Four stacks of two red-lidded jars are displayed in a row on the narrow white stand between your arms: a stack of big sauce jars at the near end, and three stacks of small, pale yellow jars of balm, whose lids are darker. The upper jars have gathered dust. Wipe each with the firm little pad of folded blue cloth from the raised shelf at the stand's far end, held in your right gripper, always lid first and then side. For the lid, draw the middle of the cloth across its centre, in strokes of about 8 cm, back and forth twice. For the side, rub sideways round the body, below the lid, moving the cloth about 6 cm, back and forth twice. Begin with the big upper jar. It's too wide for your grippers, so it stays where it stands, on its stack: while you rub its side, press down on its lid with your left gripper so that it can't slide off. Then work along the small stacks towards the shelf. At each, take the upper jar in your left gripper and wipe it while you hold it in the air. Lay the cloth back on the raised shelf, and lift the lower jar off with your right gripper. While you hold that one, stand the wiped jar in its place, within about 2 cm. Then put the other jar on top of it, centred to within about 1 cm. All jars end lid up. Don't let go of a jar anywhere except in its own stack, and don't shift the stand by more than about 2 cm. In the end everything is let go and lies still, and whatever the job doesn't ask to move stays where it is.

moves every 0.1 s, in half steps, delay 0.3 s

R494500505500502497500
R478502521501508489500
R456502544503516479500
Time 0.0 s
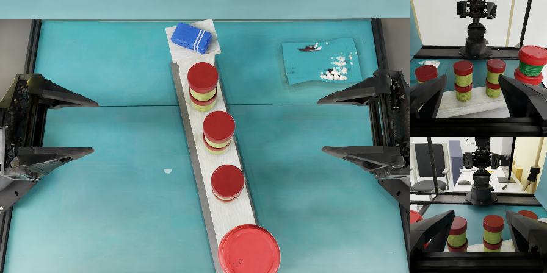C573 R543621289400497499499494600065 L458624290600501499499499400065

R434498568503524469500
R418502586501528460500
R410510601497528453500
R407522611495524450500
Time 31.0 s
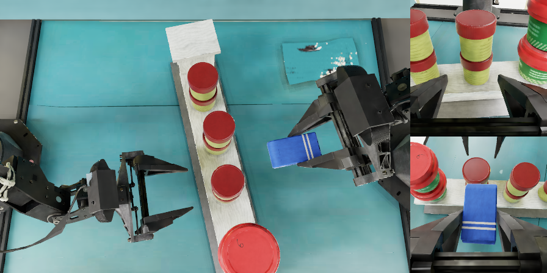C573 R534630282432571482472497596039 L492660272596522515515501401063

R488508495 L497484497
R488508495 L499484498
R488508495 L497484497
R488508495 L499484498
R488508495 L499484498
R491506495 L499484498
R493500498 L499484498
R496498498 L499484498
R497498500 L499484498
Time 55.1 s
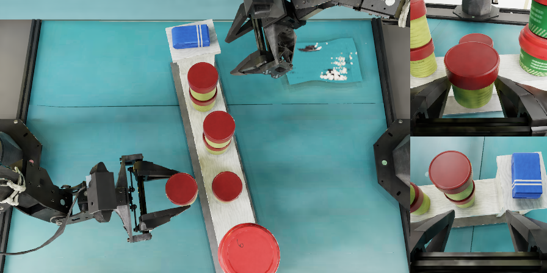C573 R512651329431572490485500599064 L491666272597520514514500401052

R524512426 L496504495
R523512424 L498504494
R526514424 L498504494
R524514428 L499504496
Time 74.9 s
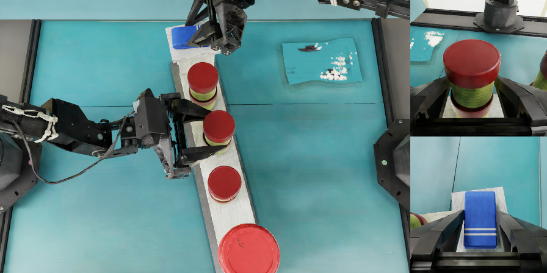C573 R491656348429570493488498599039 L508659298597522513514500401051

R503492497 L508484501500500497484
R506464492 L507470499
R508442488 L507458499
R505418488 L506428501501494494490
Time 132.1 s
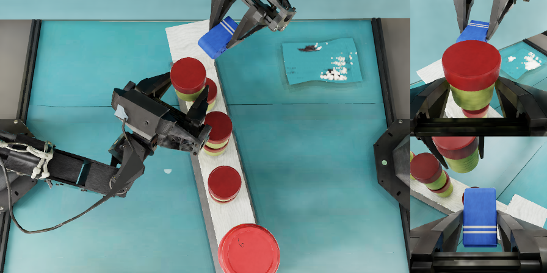C573 R503637337444572459441500581039 L490639315559520578580501440051

R449534539501546502490 L477570488501546502490
R467556535501542502490 L491582486501542504490
R481578531500540500490 L497580484502540506490
R491566520499530498490 L498566486502530506490
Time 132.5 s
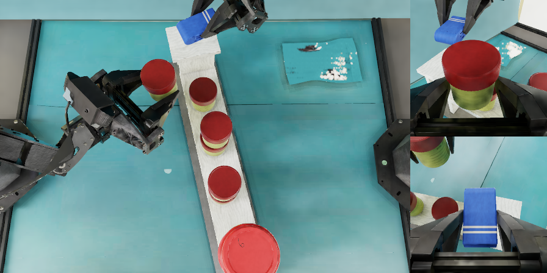C573 R494641344434571476465498594039 L483646316577519560562498421051

R496570514497522500490 L498574486504524507490
R498576510497518500490 L500582484502522506490
R499560506499512498490 L498562488501514504490
R498532501499506498490 L497550490499506506490
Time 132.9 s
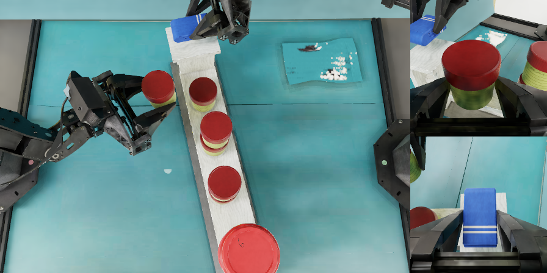C573 R492653348430571488481498598039 L482656315586518547548499412051

R497514497 L495548488
R499510496500502500527 L494540489
R500508497500500500527 L495524488
R499506498500500500519 L495516488
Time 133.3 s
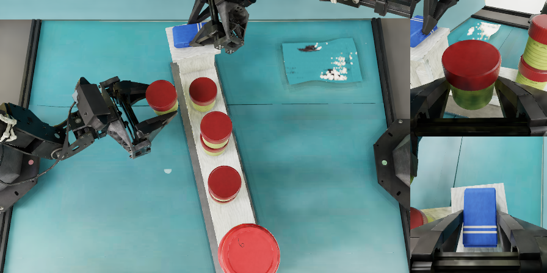C573 R492658349430571490485499599042 L483664315588519544545500411051

R499504498 L494516489
R518482500 L494514489
R538458502 L495516488
R539452504 L494516489
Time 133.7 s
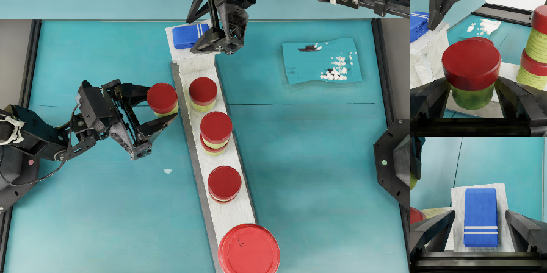C573 R492658348430571490485499599064 L483664315588519544545500411051

R556456498 L494514489
R568470482500502500500 L494514489
R576474473 L494514489
R553480482 L494514489
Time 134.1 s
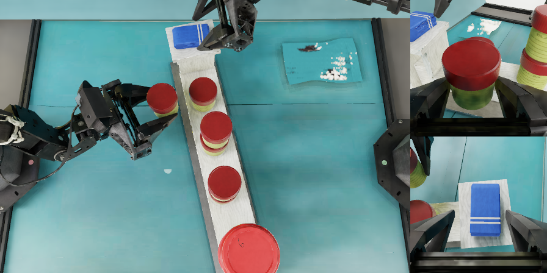C573 R499652346431571489484499599064 L483664315588519544545500411051

R540502470502498499500 L494514489
R534524451502494496500 L494514489
R532530442501492494500 L494514489
R520538437501490494500 L494514489
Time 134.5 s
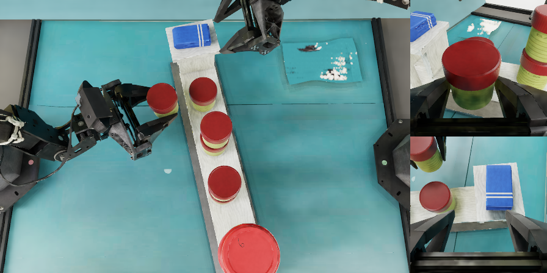C573 R509651341431572488482499598064 L483664315588519544545500411051

R511542444500492497500 L494514489
R506540454500494497500 L497512490
R506534464 L499508493
R506528469500498497500 L499506493
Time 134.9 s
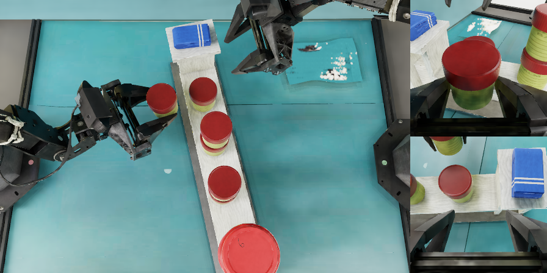C573 R512658331434574485476499597064 L482665315587520544545500411051

R503518479 L499506496
R498516486 L499506496
R495516491 L499506496
R495520491 L499506496
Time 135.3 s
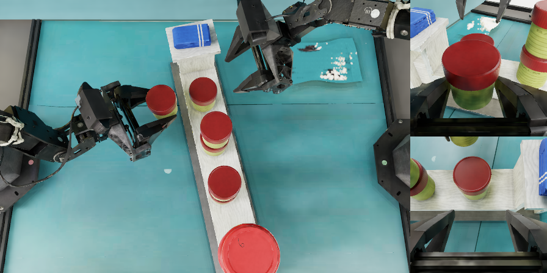C573 R513661327435575484475500597064 L482665315587520544545500411051

R495524491 L499506496
R494528489 L499504496
R494528492 L499502496
R496526493
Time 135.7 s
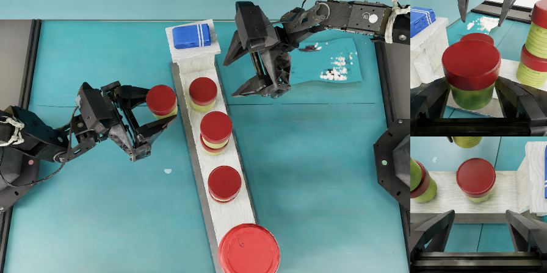C573 R511663326435574484475498597064 L482666315587520544545500411051

R499522496
R502516496
R502516496
R502514496
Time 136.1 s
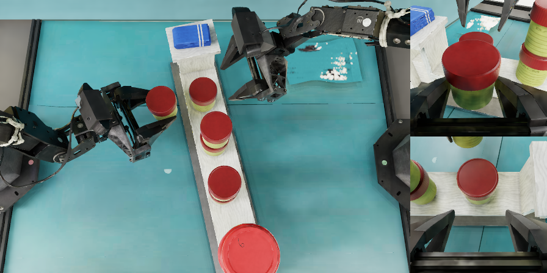C573 R510664325434574484475498597064 L482666314588521544545500410051

R502514496
R503514497
R503514497
R503514497
R503514497
R502512499
R502510499
R500508497
R500506497
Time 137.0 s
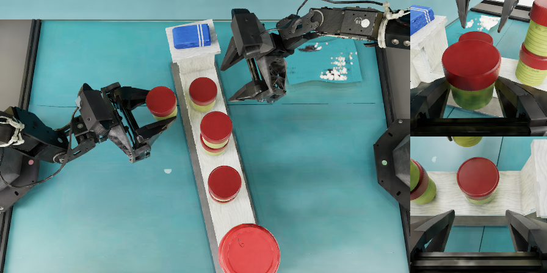C573 R510665325435574484475499597064 L482666314588521544545500410051

R500504497
R502504499
R502504499
R502504499
R502504499
hold
hold
R502504499
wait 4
R487500497
R476500494
R458496490
R444490489
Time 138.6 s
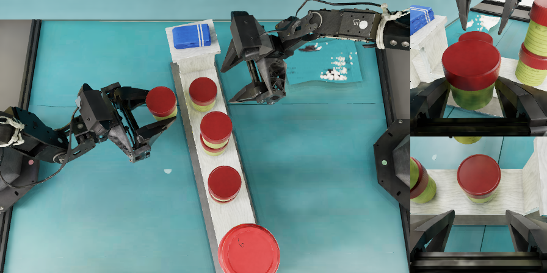C573 R510667325436575484475500597064 L482666314588521544545500410051

R439490489
R440490490
R448488494
R455488496
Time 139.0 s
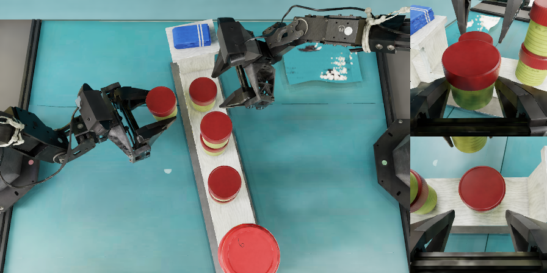C573 R503668322437576483475501597064 L482666314588521544545500410051

R469486500504500505476
R481484503504498505476
R488482505501500504486
R489482506501500504487
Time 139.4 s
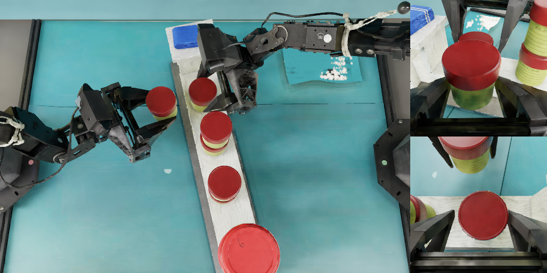C573 R497669320437576483475500597054 L482666314588521544545500410051

R489480506501500504487
R489480506
R492470506
R494458508
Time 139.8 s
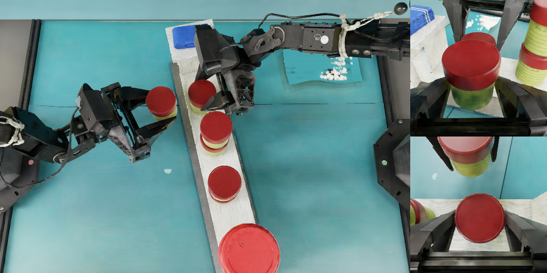C573 R497669320437576483474500597054 L482666314588521544545500410051

R505436512502502506490
R513414515504502507490
R529408520505502509490
R540412526505502509490
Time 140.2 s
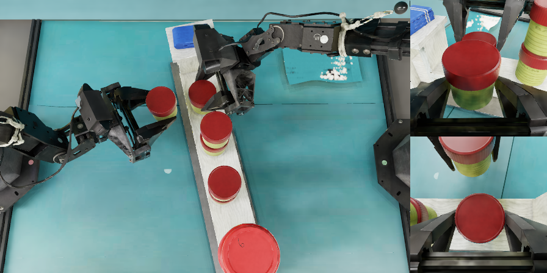C573 R498666319438577482474502596054 L482666314588521544545500410051

R551424528502502506490 L511500504
R560436525 L520502509
R562438524 L543504521
R560438523 L561502533
